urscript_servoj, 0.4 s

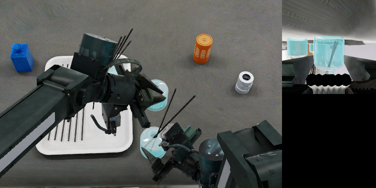R joints 16 132 40 78 -31 -11, 406 -38 48, 63 73 -26, -76 65 -2, 68. L joints -28 109 88 -26 34 -150, 416 -44 240, 26 -76 -59, -93 -36 5, 13. Camera -3 -9 879, 55 1 -83, 1 -100 0
servoj([0.2714, 2.3081, 0.6977, 1.3564, -0.5348, -0.1909]) # right
rq_move(58) # right
servoj([-0.4948, 1.9018, 1.5398, -0.4527, 0.5862, -2.6251]) # left
rq_move(217) # left

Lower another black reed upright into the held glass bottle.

servoj([0.2739, 2.3115, 0.6936, 1.3371, -0.5251, -0.1897]) # right
rq_move(96) # right
servoj([-0.4751, 1.8970, 1.5567, -0.5229, 0.5835, -2.5247]) # left
